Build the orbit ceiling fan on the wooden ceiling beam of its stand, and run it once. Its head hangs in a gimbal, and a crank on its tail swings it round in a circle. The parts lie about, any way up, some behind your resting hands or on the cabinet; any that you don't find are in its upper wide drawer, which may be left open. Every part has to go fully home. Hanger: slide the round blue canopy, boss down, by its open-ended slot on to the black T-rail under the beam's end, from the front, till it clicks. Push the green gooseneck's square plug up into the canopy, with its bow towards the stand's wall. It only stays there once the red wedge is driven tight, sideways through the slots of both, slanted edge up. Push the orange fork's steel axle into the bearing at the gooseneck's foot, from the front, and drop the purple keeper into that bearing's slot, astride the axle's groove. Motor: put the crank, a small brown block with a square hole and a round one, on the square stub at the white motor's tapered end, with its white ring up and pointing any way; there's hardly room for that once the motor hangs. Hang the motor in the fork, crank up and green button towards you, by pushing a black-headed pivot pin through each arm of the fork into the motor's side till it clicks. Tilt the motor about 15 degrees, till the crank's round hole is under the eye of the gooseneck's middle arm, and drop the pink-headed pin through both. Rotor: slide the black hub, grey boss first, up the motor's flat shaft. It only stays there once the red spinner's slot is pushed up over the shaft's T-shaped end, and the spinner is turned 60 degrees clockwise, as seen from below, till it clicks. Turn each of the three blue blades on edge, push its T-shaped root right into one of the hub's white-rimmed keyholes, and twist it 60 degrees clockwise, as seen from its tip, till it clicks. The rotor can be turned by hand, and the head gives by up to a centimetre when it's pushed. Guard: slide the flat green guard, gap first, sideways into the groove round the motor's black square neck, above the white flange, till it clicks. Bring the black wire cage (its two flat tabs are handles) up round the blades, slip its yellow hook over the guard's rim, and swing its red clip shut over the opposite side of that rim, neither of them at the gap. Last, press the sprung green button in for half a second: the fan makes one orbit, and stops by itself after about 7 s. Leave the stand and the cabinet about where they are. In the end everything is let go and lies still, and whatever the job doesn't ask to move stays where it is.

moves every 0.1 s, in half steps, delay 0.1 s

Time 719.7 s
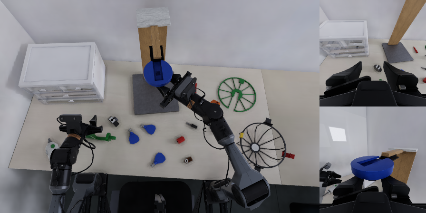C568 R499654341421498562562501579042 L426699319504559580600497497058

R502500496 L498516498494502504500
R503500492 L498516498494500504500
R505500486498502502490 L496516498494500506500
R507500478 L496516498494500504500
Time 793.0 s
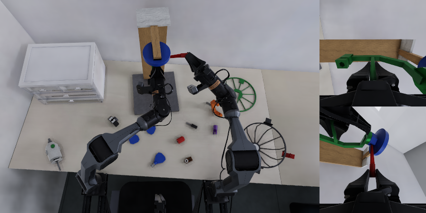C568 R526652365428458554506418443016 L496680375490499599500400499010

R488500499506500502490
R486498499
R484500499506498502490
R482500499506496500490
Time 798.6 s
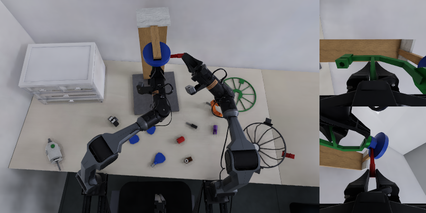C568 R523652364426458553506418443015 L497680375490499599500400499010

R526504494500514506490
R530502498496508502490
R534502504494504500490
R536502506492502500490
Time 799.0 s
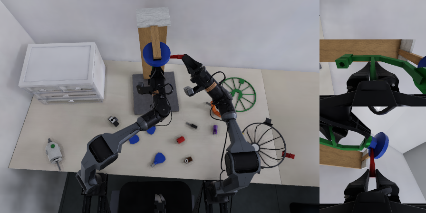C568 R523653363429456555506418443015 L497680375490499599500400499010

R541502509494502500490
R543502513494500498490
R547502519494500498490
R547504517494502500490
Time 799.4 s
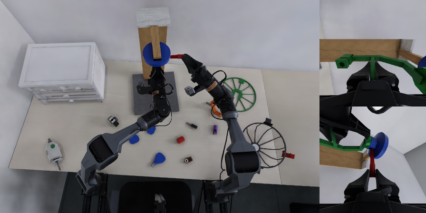C568 R523652363427458554506417444015 L497680375490499599500400499010

R547504515494504502490
R547504513496506502490
R547506513496506502490
R547504513496508502490
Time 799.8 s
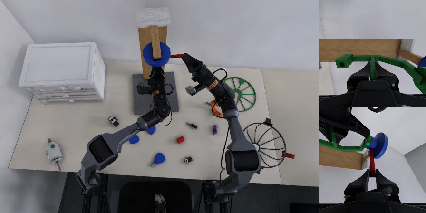C568 R523652363425459552506417445015 L497680375490499599500400499010

R547504513496508502490
R547504513496508502490
R547504513496508502490
R547504513496508502490
R547504513496508502490
R547504513496508502490
R547504513496508502490
R547504513496508502490
R547504513496508502490
R547504513496508502490
R547504513496508502490
R500500500500500500490
hold
R504500502
R504500502
R510500499502504502490
R516500497506506504490
R524502499504506504490
R528502502500506504490
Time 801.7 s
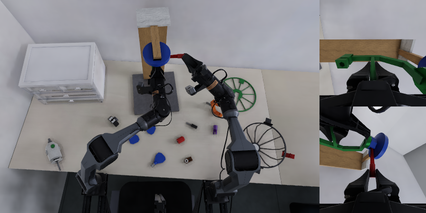C568 R523652363426458552505419442015 L497680375490499599500400499010

R532502502496504504490
R536504506494504502490
R541504511492504502490
R545504513490504503490
R545504515492504502490
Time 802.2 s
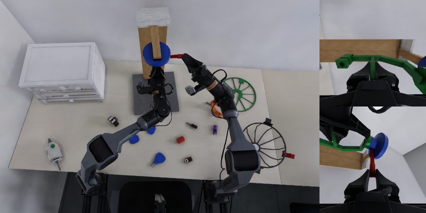C568 R523652363426458552506418443015 L497680375490499599500400499010

R545504515494506502490
R545504513494506502490
R545504513494508502490
R545504513496508502490
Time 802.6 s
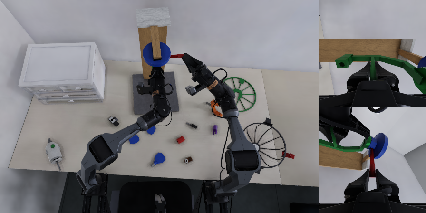C568 R523652363425459552506417444015 L497680375490499599500400499010

R545504513496508502490
R545504513496508502490
R545504513496508502490
R545504513496508502490
R545504513496508502490
R545504513496508502490
R545504513496508502490
R545504513496508502490
R545504513496508502490
R545504513496508502490
R545504513496508502490
R500500500500500500490
hold
R504500502
R504500502
R502502498504502500490
R502502496510502499490
R502504496512502499490
R504506494514502501490
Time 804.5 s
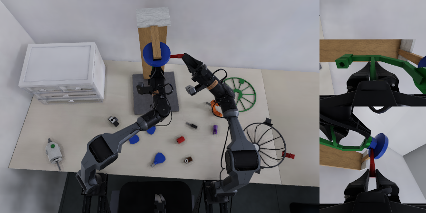C568 R523652363425458551505419441015 L497680375490499599500400499010

R502506494510502501490
R496508494508502501490
R492508495
R488508493504498502490
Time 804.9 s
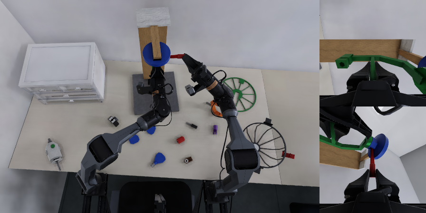C568 R523652363426455550504423436015 L497680375490499599500400499010

R484508493
R479508491504498502490
R480508493
R480508493
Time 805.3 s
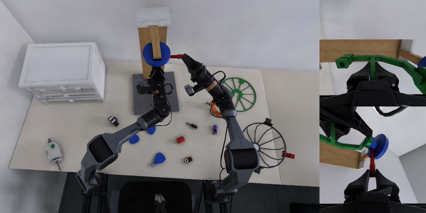C568 R523652363427453550504425434015 L496680375490499599500400499010

R480506493
R480508493
R480508493
R480508493
R482508493
R482506493
R482506493
R482508493
R482508493
R482508493
R482508493
R490506497
R496506500496496498490
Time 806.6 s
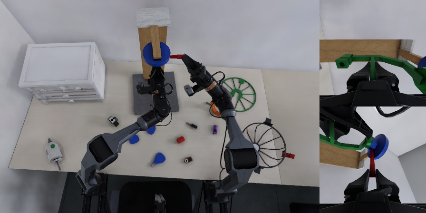C568 R523652363428452550504425434016 L496680375490499599500400499010

R500504500
R504504502
R510504503
R512504505
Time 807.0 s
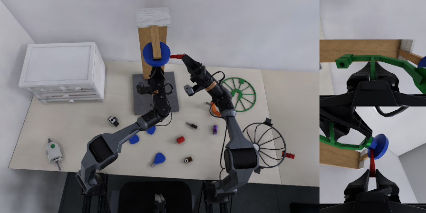C568 R523652363427453550505424435016 L496680375490499599500400499010

R514508505496498498490
R516512503
R516512503
R516510503
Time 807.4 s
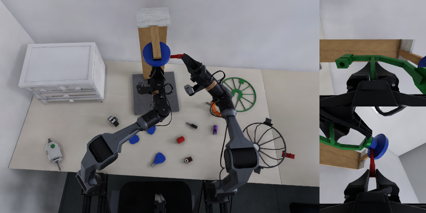C568 R523652363427453549506424436016 L497680375490499599500400499010

R516510503
R516510503
R516510503
R516510503
R514510503
R514508503
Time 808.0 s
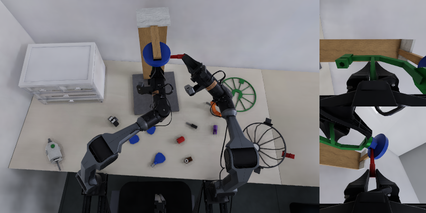C568 R523652363427453549506424436016 L497680375490499599500400499010

R512508503
R508506503
R504504502
R502502502
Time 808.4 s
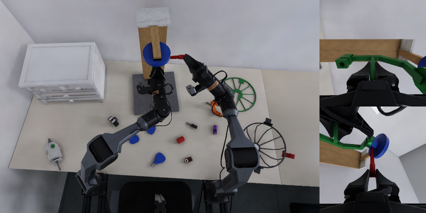C568 R524653363426454549505423436016 L497680375490499599500400499010

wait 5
R496500498498500500490
R490500495498498498490
R490498495
R484498495
R480498493502500498490
R476498494
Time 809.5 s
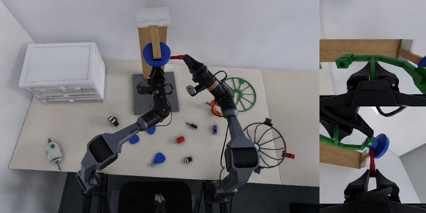C568 R524654363426454549506423437016 L497680375490499599500400499010

R473498492
R477498491
R480498493
R482498493
